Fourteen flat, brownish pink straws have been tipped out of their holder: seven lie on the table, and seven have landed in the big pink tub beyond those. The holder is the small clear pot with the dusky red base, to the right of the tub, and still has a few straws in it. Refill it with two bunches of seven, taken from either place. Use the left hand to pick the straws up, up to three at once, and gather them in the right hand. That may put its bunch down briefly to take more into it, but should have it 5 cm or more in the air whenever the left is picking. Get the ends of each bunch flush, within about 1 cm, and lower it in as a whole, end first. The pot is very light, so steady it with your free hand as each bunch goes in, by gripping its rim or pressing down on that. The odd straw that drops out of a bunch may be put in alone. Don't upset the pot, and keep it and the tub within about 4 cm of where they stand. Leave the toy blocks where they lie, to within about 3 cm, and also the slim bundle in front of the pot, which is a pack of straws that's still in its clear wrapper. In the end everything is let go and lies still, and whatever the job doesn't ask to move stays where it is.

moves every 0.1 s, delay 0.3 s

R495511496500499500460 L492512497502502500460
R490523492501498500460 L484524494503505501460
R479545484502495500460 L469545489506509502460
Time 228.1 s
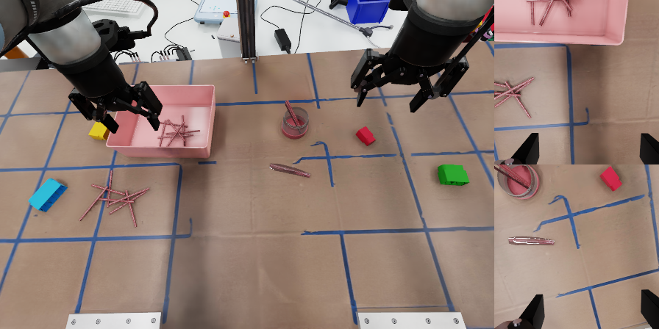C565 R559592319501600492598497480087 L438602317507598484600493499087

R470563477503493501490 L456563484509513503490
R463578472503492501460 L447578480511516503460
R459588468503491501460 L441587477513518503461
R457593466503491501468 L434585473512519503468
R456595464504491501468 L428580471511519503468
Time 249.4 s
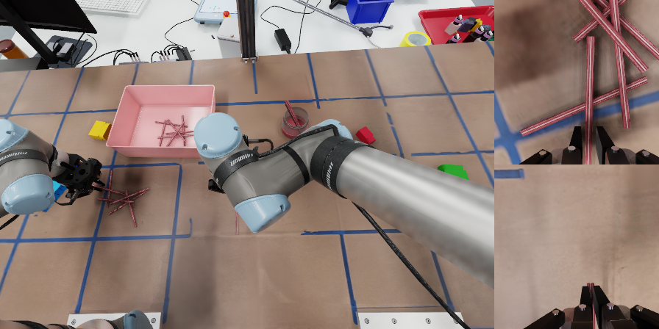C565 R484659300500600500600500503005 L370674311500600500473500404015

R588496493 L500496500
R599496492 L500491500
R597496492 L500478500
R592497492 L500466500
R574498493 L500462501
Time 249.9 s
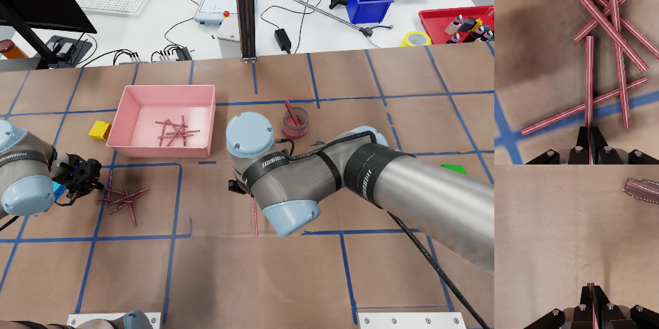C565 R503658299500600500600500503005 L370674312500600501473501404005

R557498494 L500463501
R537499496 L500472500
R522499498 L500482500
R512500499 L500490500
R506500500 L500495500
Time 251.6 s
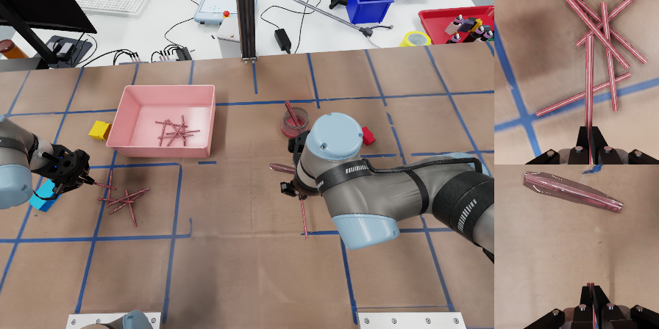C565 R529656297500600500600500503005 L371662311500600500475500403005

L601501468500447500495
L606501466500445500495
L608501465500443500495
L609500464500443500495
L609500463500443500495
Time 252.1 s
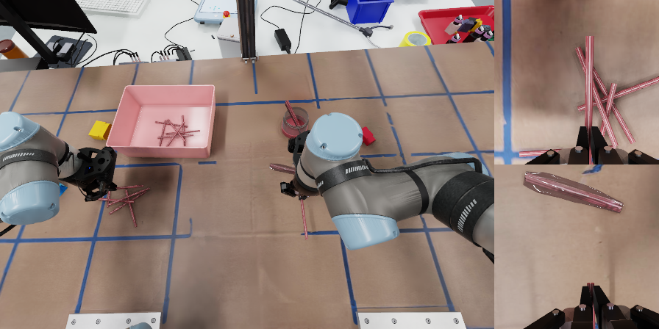C565 R529656296500600500600500503005 L393662305500600500513500401005

L610501463500443500495
L610503463500442500495
L610509464500442500495
L610514464500441500495
L608519464500442500495
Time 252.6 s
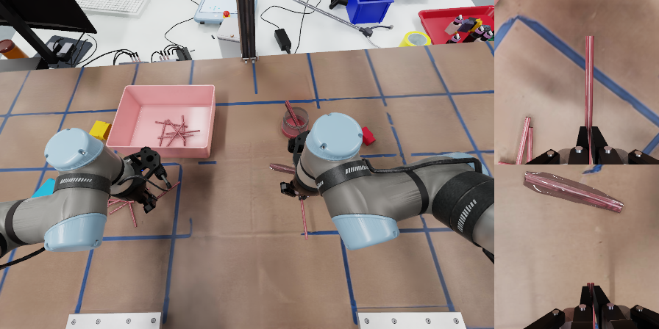C565 R529656296500600500600500503005 L429662294500600500571500429005

L606522465500443500495
L591524470500452500495
L575525475500460500495
L551526482500473500495
L531525489500483500495
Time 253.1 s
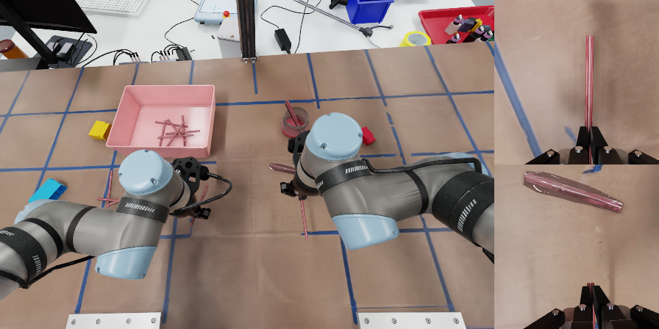C565 R529656296500600500600500503005 L460666285500600500598500479005

L516521494500491500495
L508516497500496500495
L503511498
L501508498
L500505499
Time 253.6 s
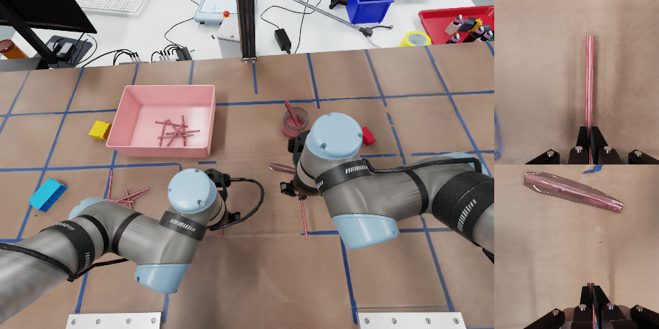C565 R529656296500600500600500503005 L472672281500600500600500501005

L500503499
L500502499
hold
hold
L499500499499500500514
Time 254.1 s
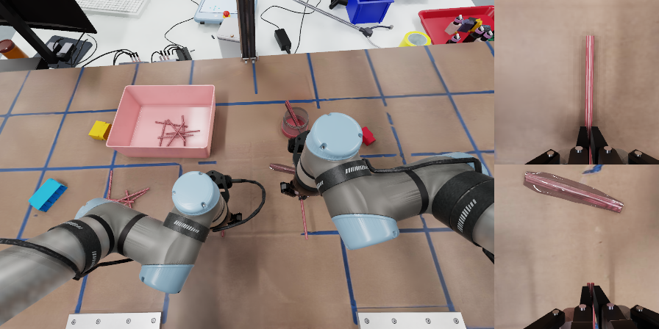C565 R529656296500600500600500503005 L472674280500600500600500502005

L499498499500500500510
L495487500500501500510
L491476502500503500510
L465467507500513500500
L441461512500522500500
R497501500 L417458517500531500500
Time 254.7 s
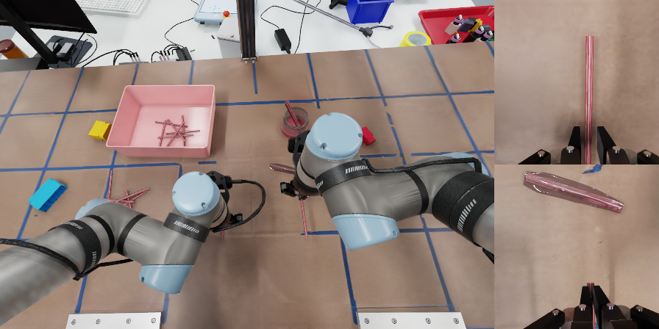C565 R529656296500600500600500503005 L472673280500600499600500501015

R494502500 L401458518500537500500
R468507500 L391464520500540500500
R443513500500501500494 L385469520500542500500
R416518500 L381477521500543500500
R398523499 L378482521500543500500
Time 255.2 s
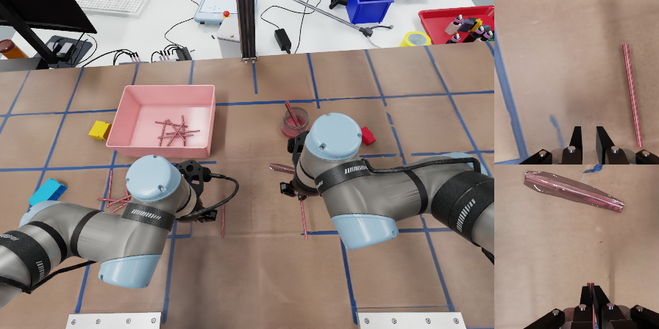C565 R528657296500600500600500503005 L451662284500600499597500474015

R390525498 L377485521500543500500
R387526498 L376487520500544500500
R399527497 L381488520500542500500
R411528497 L386488519501540500500
R432526497 L407491516501532500500
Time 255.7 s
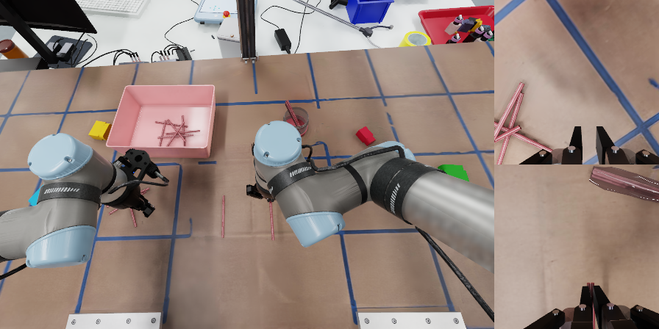C565 R501663297500600500600500502005 L415656291500600499575500434015

R448523498 L426492512500526500500
R466517499 L451495508500517500500
R480511499 L470496505500510500500
R489506500 L484497503500505500500
R495503500 L492498502
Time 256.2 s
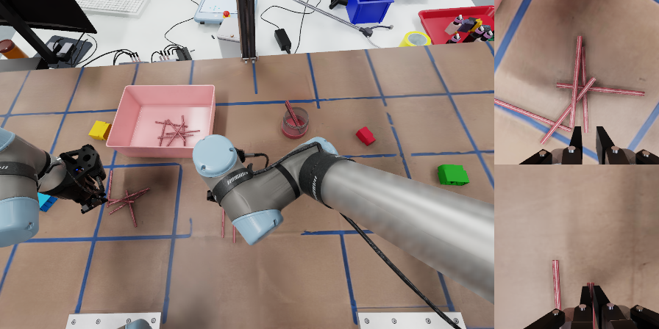C565 R480670296500600500600500502005 L388653296500600500550500413015

R497501500 L496498501
L497499501
L498499501
hold
hold
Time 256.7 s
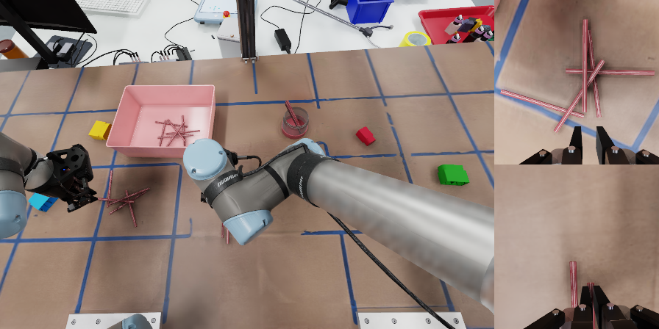C565 R476672296500600500600500502005 L382653297500600500544500410015

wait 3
R496501505 L504514501
R492502509 L507529502
R488503513 L509538503
R486505514 L510542503
R489506511 L508533502
R492506507 L505522501
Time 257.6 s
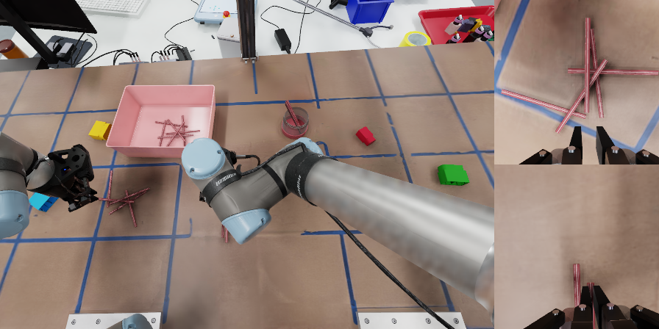C565 R475672297500600501600500502005 L382655297500600500544500410015

R496505504 L503513500
R498504502 L502507499
R499502501 L502504499
L502502499
hold
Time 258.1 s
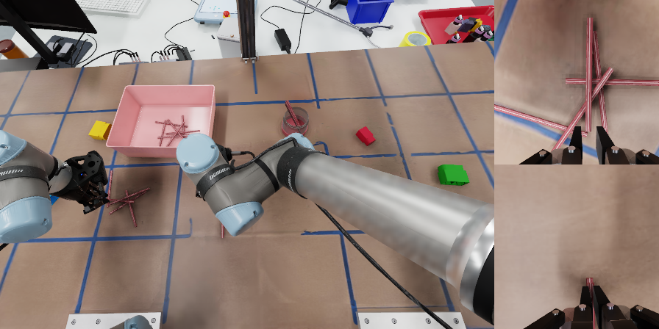C565 R472673300500600500600500502005 L384664298500600500544500410015

hold
hold
hold
hold
hold
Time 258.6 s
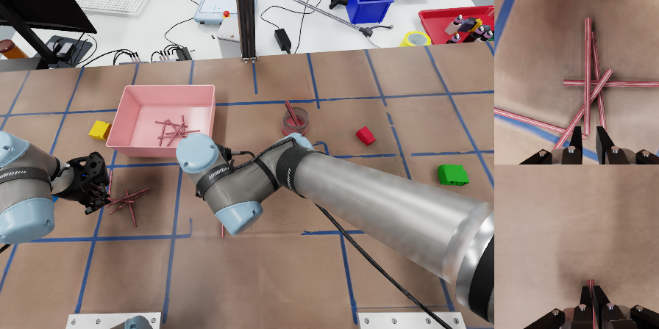C565 R472674300500600500600500502005 L385665298500600500544500410015

R500500499499501500514
R500500499499501500506
R500502499499501500506
R500503500500500500506
R500504500
R500504501
R500504501
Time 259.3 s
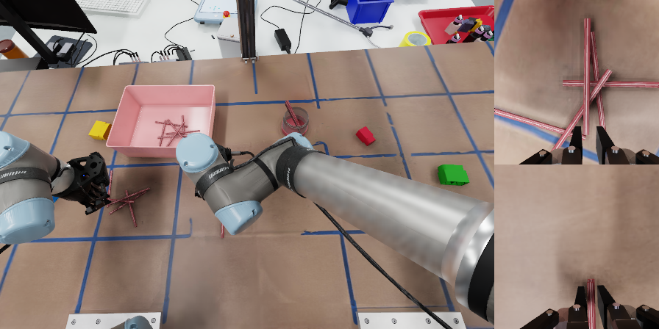C565 R472674300500600500600500502013 L385665298500600500544500410015

R501503500
R501502500
R501502499
hold
hold
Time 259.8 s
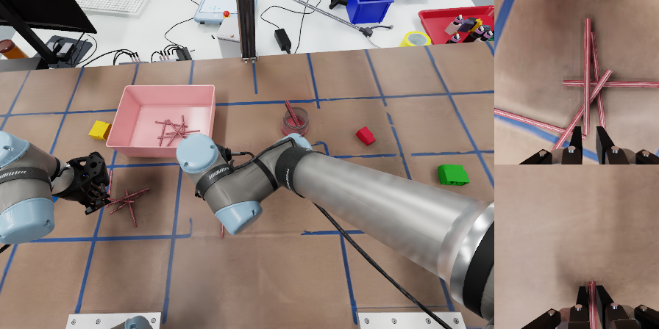C565 R472675300500600500600500502011 L385665298500600500544500410015

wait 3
R500500500500500500491 L499504500
R500500500500500500491 L499509500
R500499500500500500491 L499515500
R500498500 L500521499
R503487499 L501521499
R506476499 L501520499
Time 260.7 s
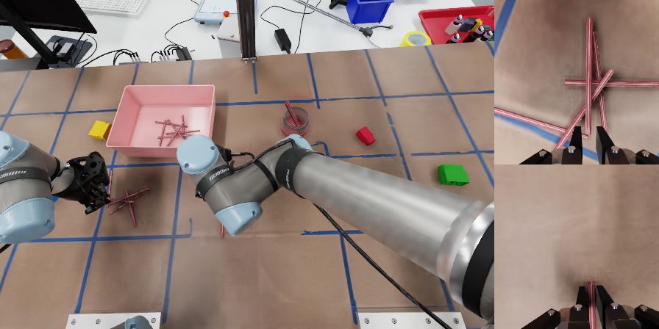C565 R472675300500600500600500502006 L384665298499600500544500410015

R521461498 L501516499
R536450498 L501513499
R540453497 L501509499
R539458497 L501506499
R528471498 L501504499
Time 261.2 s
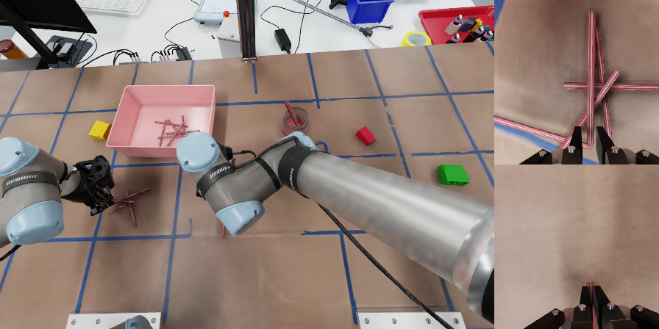C565 R474670300500600500600500502006 L384670298499600500544500410015

R518482499 L501502499
R510489499 L501501499
R505494500
R502496500
R501497500
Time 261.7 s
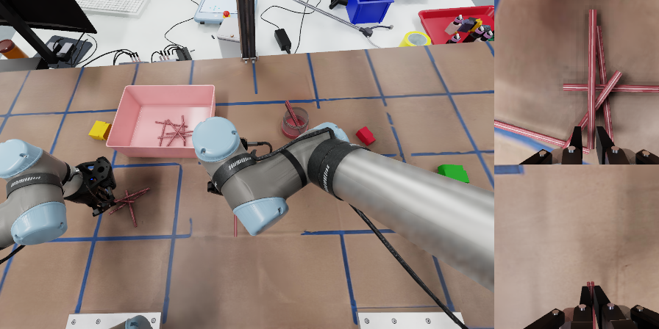C565 R484660299500600500600500502006 L384672298500600500544500410015

R500498500
hold
hold
hold
hold
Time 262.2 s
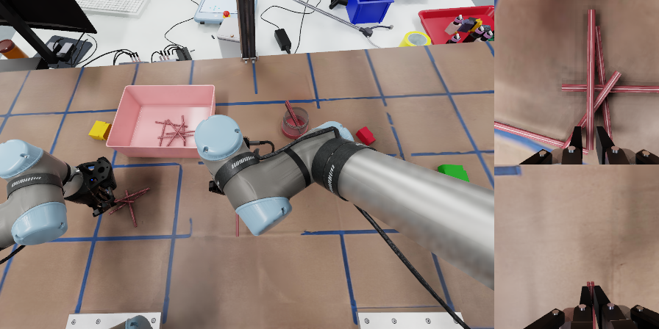C565 R484659299500600500600500502006 L385672298500600500544500410015

R512500500 L499500500501500500488
R525499499 L499500500501500500488
R550498497 L499500500500500500488
R571497496
R588496495 L499497500
R598496494 L500494500
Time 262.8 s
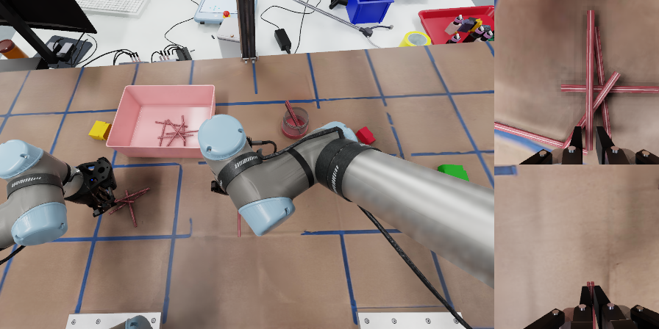C565 R488658299500600500600500502006 L385672298500600500544500410006

R596496494 L500484500
R592497494 L500474501
R573498494 L500470501
R557498495 L500469501
R537499497 L500477500
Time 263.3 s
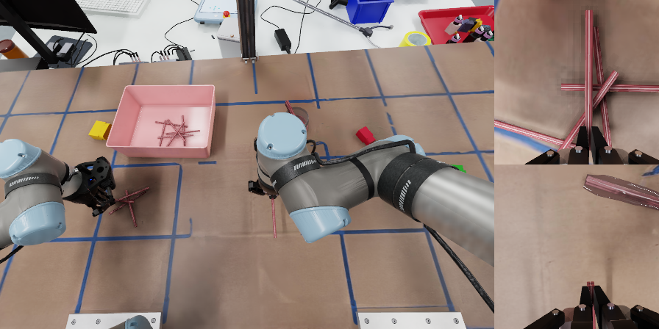C565 R512657298500600500600500502006 L385671298500600500544500410006

R522499498 L500484500
R512500499 L500491500
R506500500 L500495500
R502500500 L500498500
hold
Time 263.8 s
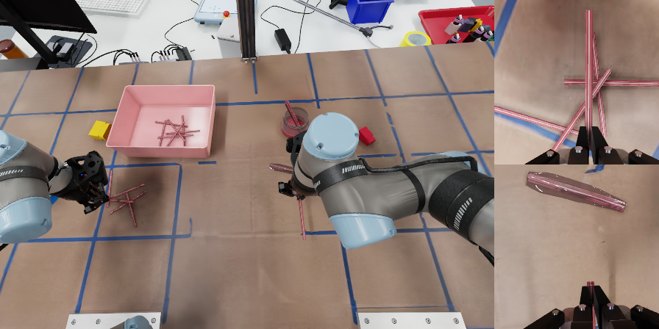C565 R529656296500600500600500502006 L385663298500600500544500410006

hold
hold
L516500496501494500494
L532500492501489499494
L561500484502478499494
L585501477502470498494
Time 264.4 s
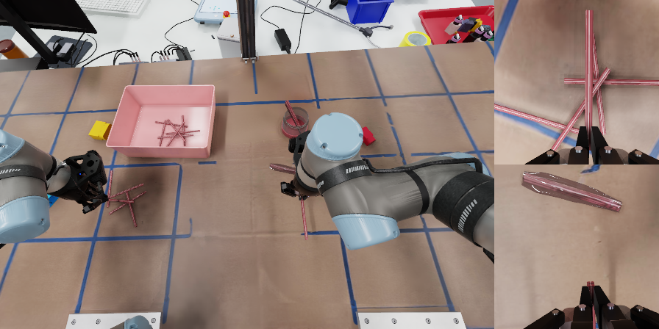C565 R529656296500600500600500502006 L385662298500600500544500410006

L602501472503463498494
L613501469503459497494
L618501467503457497494
L620501466503456497494
L621504465503455497494
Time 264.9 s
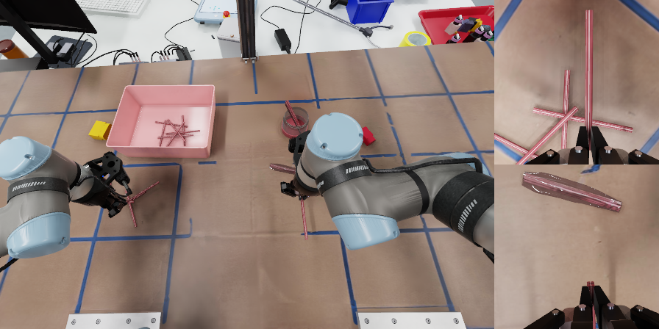C565 R529656296500600500600500502006 L407662292501600502567501426006

L621506465503455497494
L619513465503456498494
L617520465503456498494
L602523469503461499494
L589525473502466499494
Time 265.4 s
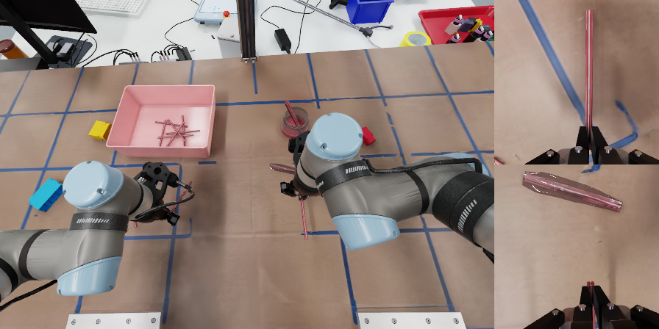C565 R529656296500600500600500502006 L439663284501600506592501460006

L562527481502476499494
L540528487501485500494
L522524493501492500494
L511519496500496500494
L505513498
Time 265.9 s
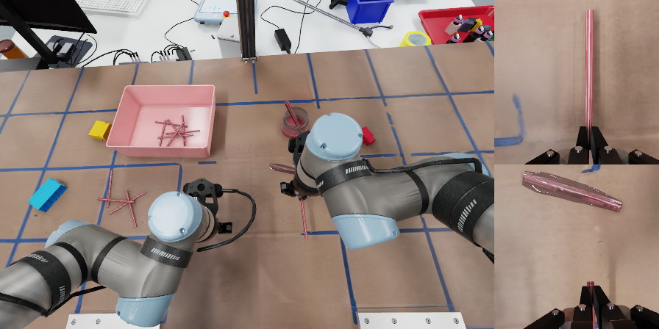C565 R529657296500600500600500502006 L470670275500600509600500499006

L502509498
L501506498
L501504498
L500502498
L500502498
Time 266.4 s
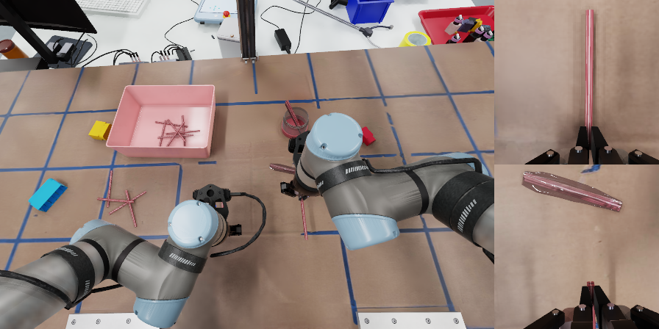C565 R529657296500600500600500502006 L472674275499600509600500503006

L500501499
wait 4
L500499500500500500514
L500498500500500500510
L497488500500502500510
L494478500500503500510
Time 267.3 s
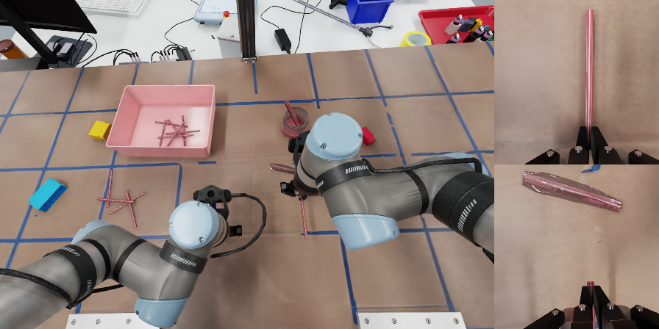C565 R529656296500600500600500502006 L472675274499600509600500503006

L470470507498516501500
L447465515497527501500
L424463522495539501500
L407462527493547502500
R493502500 L397466529493552502500
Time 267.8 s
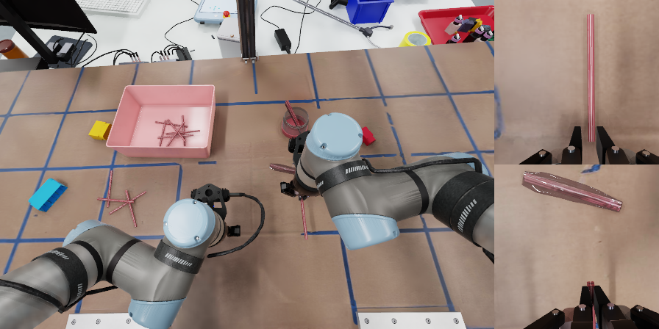C565 R529656296500600500600500502006 L469670275500600507600501495015

R486504500 L391468530494554502500
R459509499 L387474532496556501500
R434515499 L383479533498557501500
R411519498 L380484534499559500500
R397523497 L376486535500560500500
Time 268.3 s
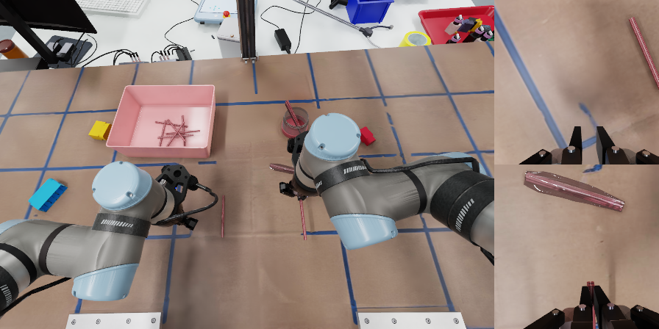C565 R528657296500600500600500502006 L444661282500600501588501453015

R392524497 L373488536500561500500
R392525496 L371488537500562500500
R404526496 L374490535500561500500
R417527496 L379490533500558500500
R436525497 L398492527500549500500
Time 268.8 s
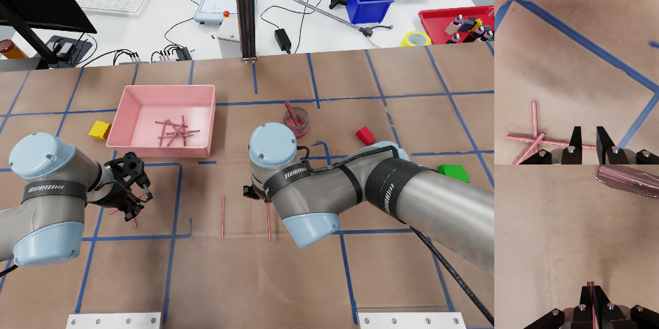C565 R503662296500600500600500502006 L412656292500600500550500413015

R451523498 L418493521500539500500
R468516498 L445496514500526500500
R481511499 L467497508500515500500
R490506499 L482498505500508500500
R495503500 L491499502500503500500
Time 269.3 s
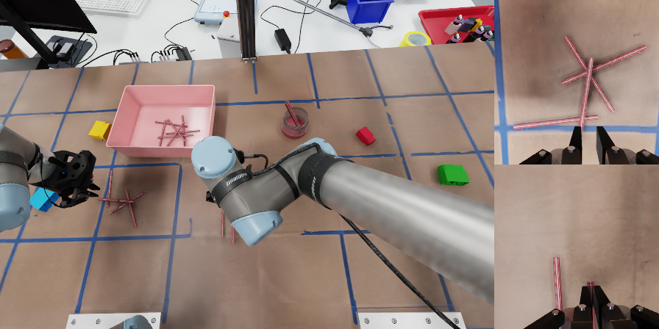C565 R480670295500600500600500502006 L381653301500600500499500400015

R497502500 L495499501
L497499501
L498499501
hold
hold
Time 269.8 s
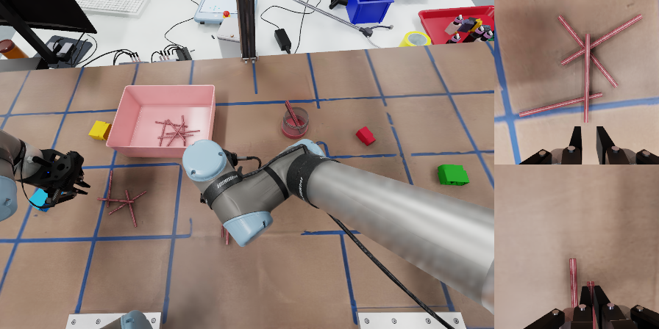C565 R476672295500600500600500502006 L375653302500600500489500401015

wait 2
R496500505 L499509499
R492500510 L498518499
R489502514 L496533498
R487503516 L494545497
R489504512 L494543498
R493505509 L495538498
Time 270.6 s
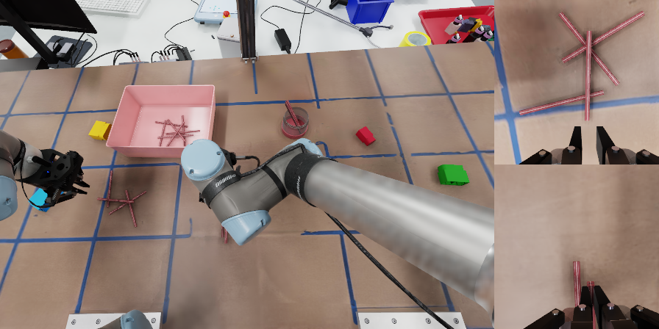C565 R474672297500600500600500502006 L374655303500600500490500401015

R496504505 L497526498
R498503502 L499517498
R499502501 L500509499
L500505499
L500503499
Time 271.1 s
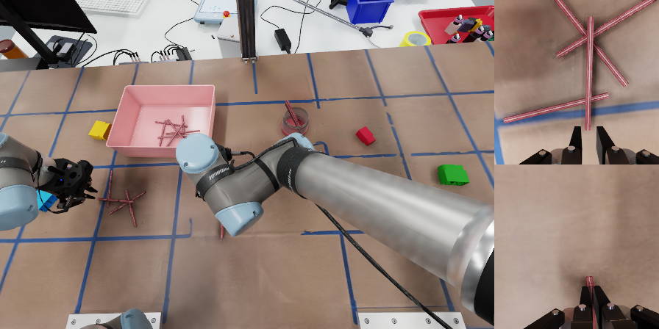C565 R472673300500600500600500502006 L372666302500600500490500401015

hold
hold
hold
R501500499499500500514
R501500499499500500506
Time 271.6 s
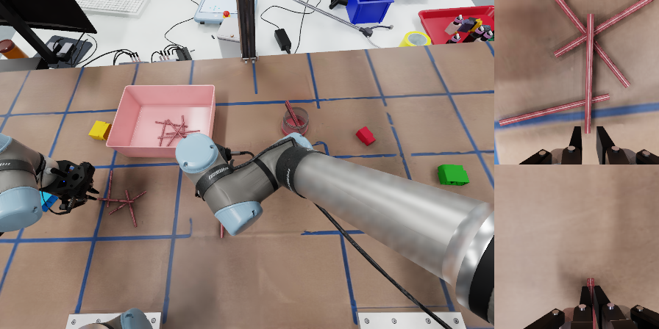C565 R472673300500600500600500502006 L372667302500600500490500401015

R500502500499500500506
R500503500500500500506
R500504501
R500505500
R500504501
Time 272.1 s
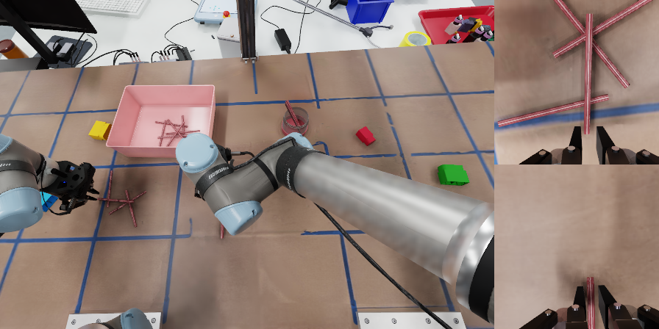C565 R472673300500600500600500502014 L372667302500600500489500401015

R501503500
R501503499
R501502499
hold
hold
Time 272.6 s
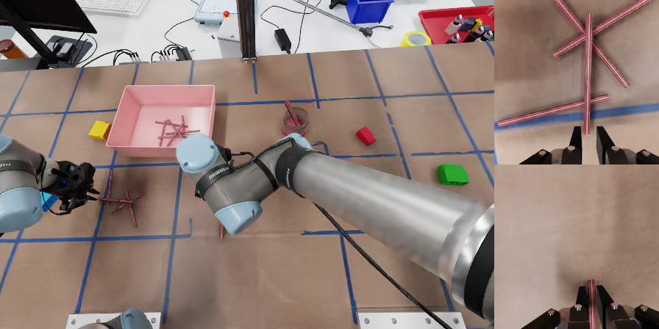C565 R472674300500600500600500502012 L372668302500600500489500401015

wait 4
R500500500500500500491 L500504500
R500499500500500500491 L500508500
R500499500500500500491 L500514500
R500498500 L501521499
R502487500 L501521499
R505476500 L501520499
R521461499 L501516499
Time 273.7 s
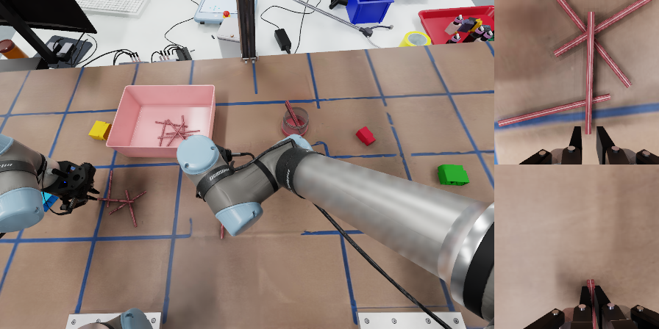C565 R472675300500600500600500502006 L372669302500600500490500401015

R536450499 L501512499
R540453498 L501509498
R539459497 L501506498
R528471498 L501504498
R518482499 L501503499
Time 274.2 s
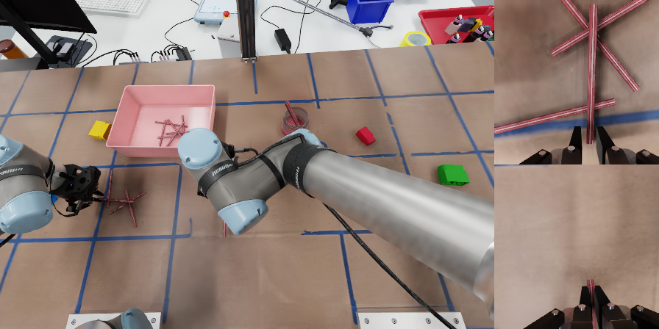C565 R477666299500600500600500502006 L372674302500600500490500401015

R510490499 L501502499
R505494500 L501502499
R503497500
R501498500
hold
